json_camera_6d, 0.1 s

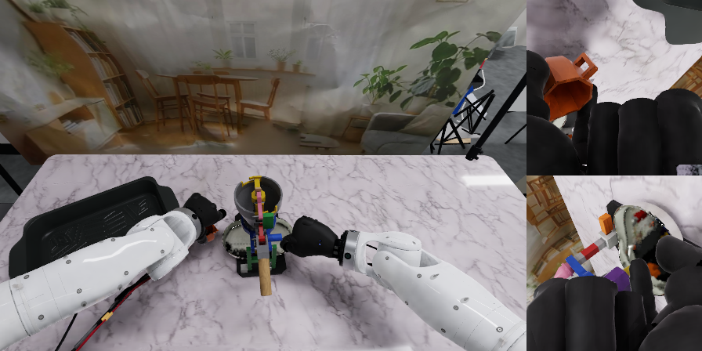R 83 167 715, -20 38 90, 86 52 -3, 18, tips -14 -134 184, 0 -163 191, -24 -135 99, -2 -129 88, 10 -129 84. L -156 145 753, 0 69 73, 17 -72 68, 38, tips -21 130 201, -6 175 192, -23 135 90, -9 132 79, 7 126 76. Camera 705, 1 -68 -73
{"right": {"position": [0.083, 0.167, 0.715], "rotation": [0.477, -0.767, 0.429, 0.856, 0.516, -0.029], "gripper": 0.018, "thumb": [-0.014, -0.134, 0.184], "index": [0.000, -0.163, 0.191], "middle": [-0.024, -0.135, 0.099], "ring": [-0.002, -0.129, 0.088], "little": [0.010, -0.129, 0.084]}, "left": {"position": [-0.156, 0.145, 0.753], "rotation": [-0.985, -0.127, 0.114, 0.170, -0.716, 0.677], "gripper": 0.038, "thumb": [-0.021, 0.130, 0.201], "index": [-0.006, 0.175, 0.192], "middle": [-0.023, 0.135, 0.090], "ring": [-0.009, 0.132, 0.079], "little": [0.007, 0.126, 0.076]}}

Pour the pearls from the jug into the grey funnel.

{"right": {"position": [0.083, 0.166, 0.715], "rotation": [0.477, -0.768, 0.428, 0.856, 0.516, -0.029], "gripper": 0.022, "thumb": [-0.014, -0.134, 0.184], "index": [0.000, -0.162, 0.191], "middle": [-0.024, -0.135, 0.099], "ring": [-0.002, -0.129, 0.088], "little": [0.010, -0.129, 0.084]}, "left": {"position": [-0.152, 0.168, 0.732], "rotation": [-0.991, -0.104, 0.088, 0.137, -0.727, 0.673], "gripper": 0.024, "thumb": [-0.021, 0.130, 0.201], "index": [-0.006, 0.175, 0.193], "middle": [-0.023, 0.135, 0.090], "ring": [-0.009, 0.132, 0.079], "little": [0.007, 0.126, 0.076]}}
